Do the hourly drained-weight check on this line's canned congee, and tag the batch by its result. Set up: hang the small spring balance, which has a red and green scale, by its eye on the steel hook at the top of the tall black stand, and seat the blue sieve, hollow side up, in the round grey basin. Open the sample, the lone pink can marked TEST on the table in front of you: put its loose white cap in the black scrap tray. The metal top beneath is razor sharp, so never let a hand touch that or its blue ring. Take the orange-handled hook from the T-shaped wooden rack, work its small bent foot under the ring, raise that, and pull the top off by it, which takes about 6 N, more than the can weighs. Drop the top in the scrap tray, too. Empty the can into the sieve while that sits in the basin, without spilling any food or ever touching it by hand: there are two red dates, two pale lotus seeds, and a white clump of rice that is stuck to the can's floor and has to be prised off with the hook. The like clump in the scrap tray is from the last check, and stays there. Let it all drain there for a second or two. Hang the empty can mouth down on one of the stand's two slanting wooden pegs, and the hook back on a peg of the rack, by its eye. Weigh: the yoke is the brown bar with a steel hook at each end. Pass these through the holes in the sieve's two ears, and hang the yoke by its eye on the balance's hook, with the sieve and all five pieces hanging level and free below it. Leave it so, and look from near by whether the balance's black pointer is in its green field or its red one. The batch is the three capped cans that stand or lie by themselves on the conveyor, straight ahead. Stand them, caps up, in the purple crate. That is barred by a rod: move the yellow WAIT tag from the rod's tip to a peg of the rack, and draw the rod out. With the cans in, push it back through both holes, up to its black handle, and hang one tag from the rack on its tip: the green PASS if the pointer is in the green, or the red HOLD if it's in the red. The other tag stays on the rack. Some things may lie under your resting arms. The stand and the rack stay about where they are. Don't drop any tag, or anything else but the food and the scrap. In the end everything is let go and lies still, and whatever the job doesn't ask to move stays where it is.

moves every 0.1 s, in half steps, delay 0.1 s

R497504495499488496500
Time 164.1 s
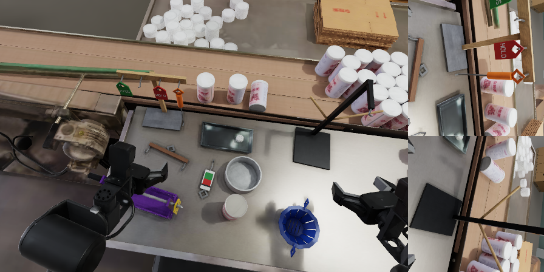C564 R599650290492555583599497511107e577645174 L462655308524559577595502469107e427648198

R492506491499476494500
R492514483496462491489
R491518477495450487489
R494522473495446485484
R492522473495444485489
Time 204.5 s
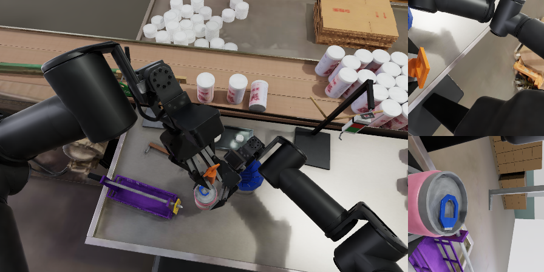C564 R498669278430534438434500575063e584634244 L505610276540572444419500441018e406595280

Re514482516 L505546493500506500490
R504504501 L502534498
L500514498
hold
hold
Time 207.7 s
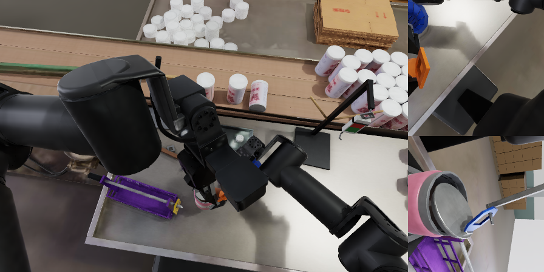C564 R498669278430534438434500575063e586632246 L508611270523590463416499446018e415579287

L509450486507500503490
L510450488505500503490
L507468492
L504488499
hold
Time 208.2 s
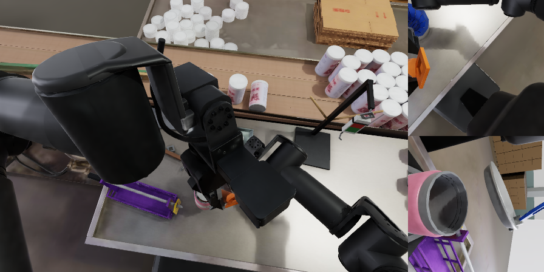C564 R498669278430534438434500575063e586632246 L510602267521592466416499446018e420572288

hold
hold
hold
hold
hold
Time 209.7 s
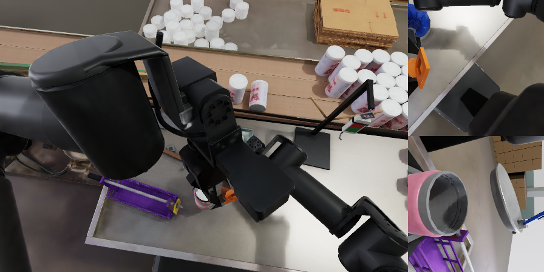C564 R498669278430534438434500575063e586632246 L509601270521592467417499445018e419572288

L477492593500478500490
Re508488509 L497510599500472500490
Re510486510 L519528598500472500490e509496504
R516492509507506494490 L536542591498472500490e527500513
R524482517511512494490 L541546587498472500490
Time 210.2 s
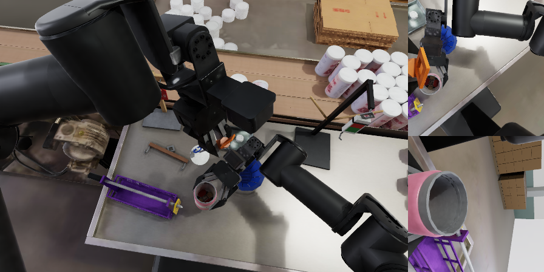C564 R498669278429535439435501576063e588630246 L509602293529592473430500428018e417572287

R544466532520520490490 L546552580498472500490
R552454542528528488490 L549556577498472502490
R568444551535532484490 L551556575498472502490
R575442554539536481490 L551558575498472500490
R577454555541538481490 L548562574498472500490
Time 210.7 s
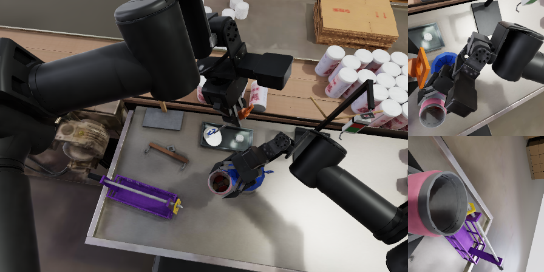C564 R511661288423554467454489588063e606621240 L522614315535592481451501413018e429575292

R577468555541538481490 L548564572498472500490
R577492553539538481490 L548568570498472500490
R576510551539538480490 L543574567498472500490
R576536549537538480490 L529586551496474501490
R574548550537536482490e517502447 L518594537496476501490
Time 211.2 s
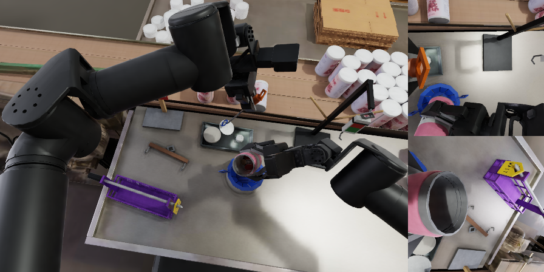C564 R533659306434571524486457589063e622611226 L535632334539591491477500403018e443585293

R568554541531532483490e509512455 L498586521496484493490
R558550535526530486490 L486572509496492482490
R542536526520522490490 L471558506495496478490
R530528514515516493490 L470552502493500479490
R513514505507508496490 L470540502495500477490
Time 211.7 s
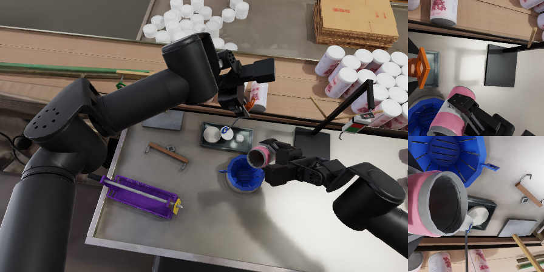C564 R547670316452568555501438578063e623612218 L532648338552585491484500401018e439598291

R504506499 L468534503495500475490
L466530503495500475490
L466530503495498477490
L478520503497498486490
L490510500e494518491
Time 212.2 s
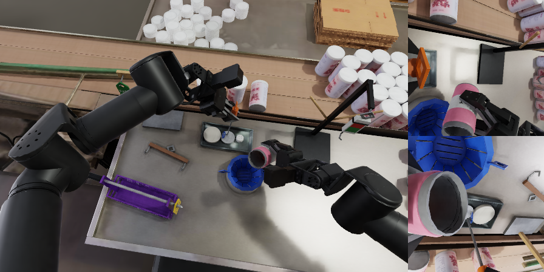C564 R548671316453569556501437578063e623613217 L525654339567573489484500401018e429607286

L512500497
L527502492
L533502493
L530502496
L518480498
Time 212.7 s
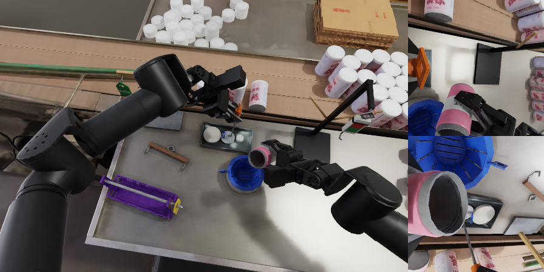C564 R548671316453569556501437578063e623613217 L530655338568572488484499401018e431609286

L506462499
L502446500
L498442502
L498464502
L498488502
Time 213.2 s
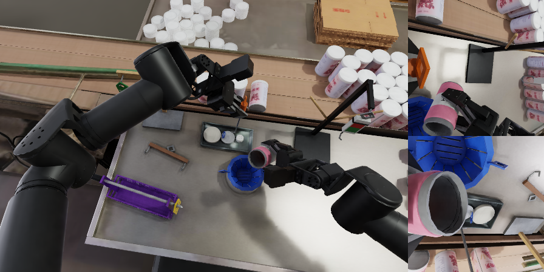C564 R548671316453569556501437578063e623613217 L532645338568572488484499401018e432605287

L498504498
L498504498
L496504499
L496504501
L498504500
L498504498
hold
hold
L498504498
L498504498
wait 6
R501490504507498492490
R504482507513496483490
R506476509517492476490
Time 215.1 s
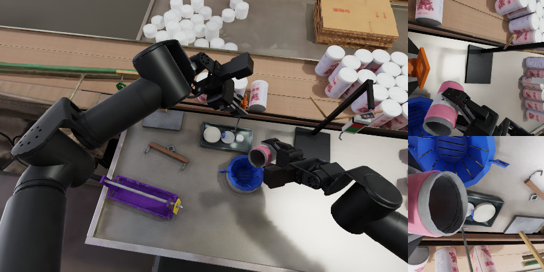C564 R548668317457568559496433575063e624612218 L531644338568572489484500401018e432605288

R506474511519492473490
R509480512521492473490
R506488511521492473490
R508520510519494473490
R506544511519492473490
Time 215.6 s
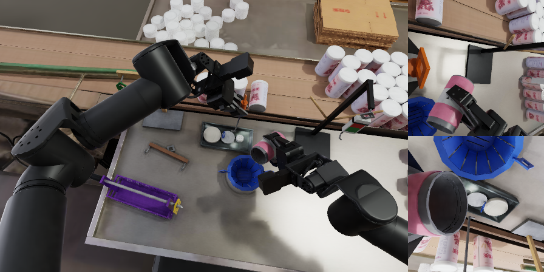C564 R551664321469565570473424558063e623612220 L531644338568572489484500401018e432605288

R503548503515494476490
R500538500514498479490
R495520497514500481490
R494510491514500481490
R494500491517500482490
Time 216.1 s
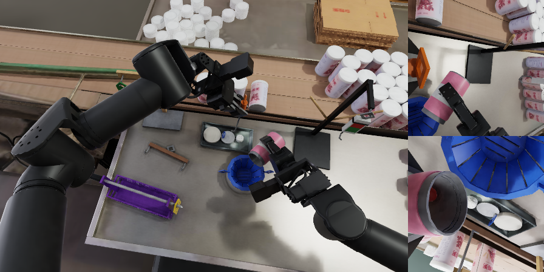C564 R552670322481558579455423545063e620616221 L531644338568572489484500401018e432605288

R492502490515500483490
R490504490514500481490
R490504490516500480490
R492504490514500481490
R491504488514500481490
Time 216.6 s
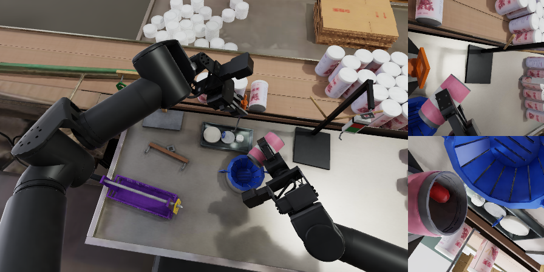C564 R550668321490547588441427533063e617621222 L531644338568572489484500401018e432605288

R492500490517500482490e482526494
R489504488515500483490
R492506490514502481490
R490504490516500480490
R489504486516500480490
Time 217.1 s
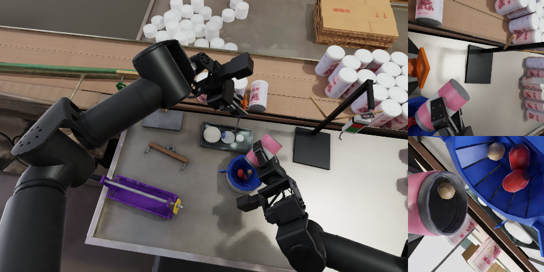C564 R548666319497535594429433522063e613625222 L531644338568572489484500401018e432605288

R489502486516500480490
R487502486514500481490
R486502484514500481490
R485502485515500483490
R487502486515500485490
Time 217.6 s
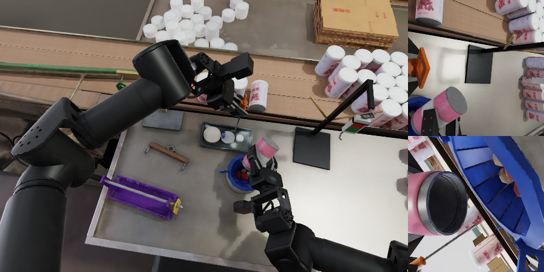C564 R545665316502519598418445512063e609629222 L531644338568572489484500401018e431605287

R492504491507500492490 L495486485505502497490
R497508495 L489474470512504491490
R499504496 L480452445521506481490
R497502497 L474440426526508476490
R502504502493500508490 L465430405533510471490
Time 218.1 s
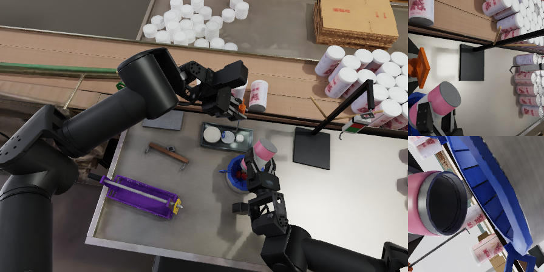C564 R544665315503515599415449510063e608631222 L528637330574567495482512402018e420607282

R507504505487500515490 L461424392538512465490
R512500510477500527490 L456446379541514463490
R515498513471500535490 L454470373543514462490
R515496515469500537490 L452512369540514465490e404498377
R515498515468500540490 L452538371540514465490e425490387
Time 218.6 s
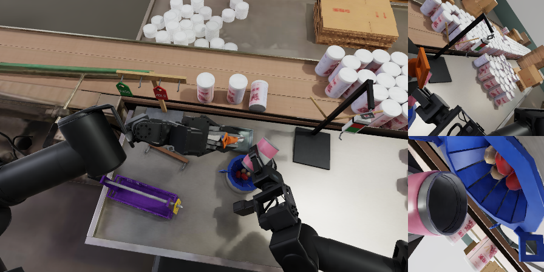C564 R546668317497535594428434523063e612626222 L519623302592538506483554418018e392608260

R515500513468500542490 L457554386531512471490
R515500513468502542490e528470488 L463556402524512477490
R510498508468502540490e524472487 L481552439517508484490
R505494505468502540490 L497548468510504490490
R500496502468500540490 L519536502507502492490
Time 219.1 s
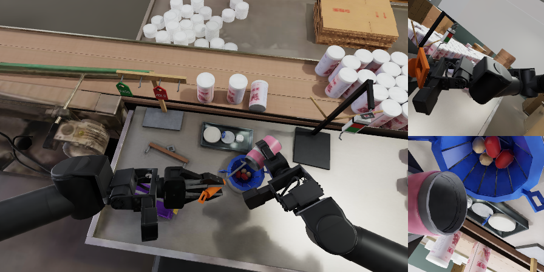C564 R548670318479560577456424547063e620618220 L511633279599514504492577437018e382607243

R500494502468500540490 L534534524
R502498502467502538490 L523516522
R500498502469502535490 L508502509
R500500500477502527490
R502500500484502520490
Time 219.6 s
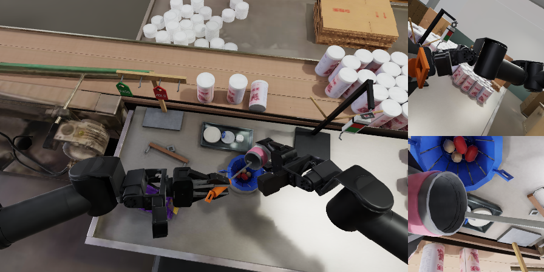C564 R545670317454569556484431571063e623613220 L515638281599511503493578438018e386614245

R502504498490502510490
R504504501
R502504500
R502504500
R502504500
R502504500
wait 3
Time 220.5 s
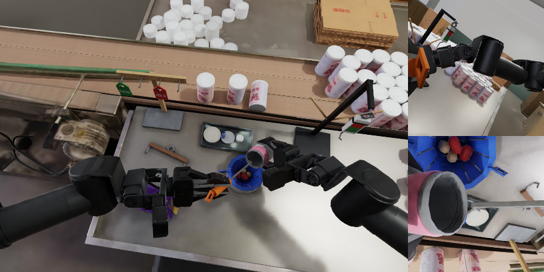C564 R546670317451569553487434574063e623613220 L515638281599512504493579439018e387615245

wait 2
L513498514
L524498528498500500490
L534504536
L539514539
L543522540
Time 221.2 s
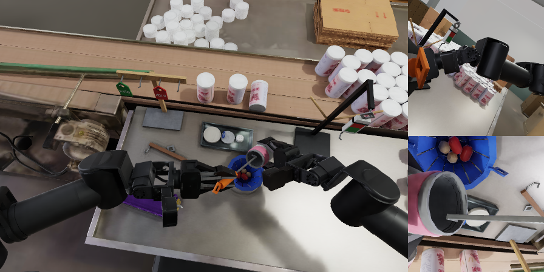C564 R546670317451569553487434574063e623613220 L521640287599512503493578438018e393621249

L543528540
L540528536
L540528534
L530520526
L522514518
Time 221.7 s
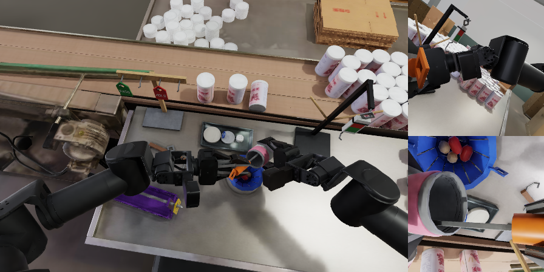C564 R546670317451569553487434574063e623613220 L531646296599512504493578438018e403628254

L517512515
L517512513
L506512501
L497512488
L494512483
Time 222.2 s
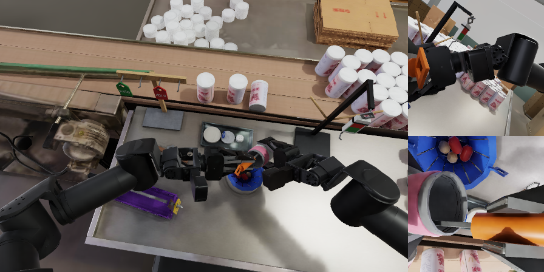C564 R546670317451569553487434574063e623613220 L534649299599512504493578438018e408631256

L493514479
L493514479
L493518477
L483496479
L475476481
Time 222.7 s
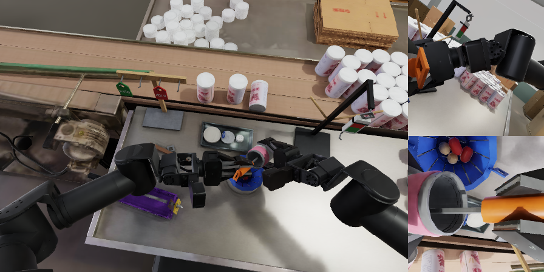C564 R546671317451569553488434574063e623613220 L532651295599512504493578438018e405630254

L462460473
L451458463
L444462450
L443464445
L450472449e447456460
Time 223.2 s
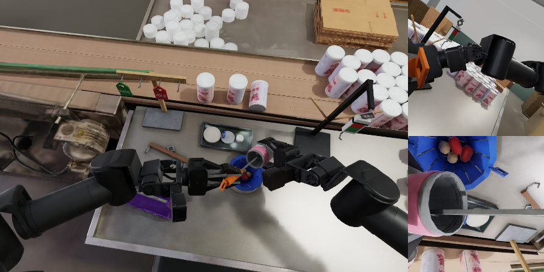C564 R546670317451569553487434574063e623613220 L522642287599512504493578438018e394622249

L458478458e458460466
L476486474
L492494490
L499498496
hold
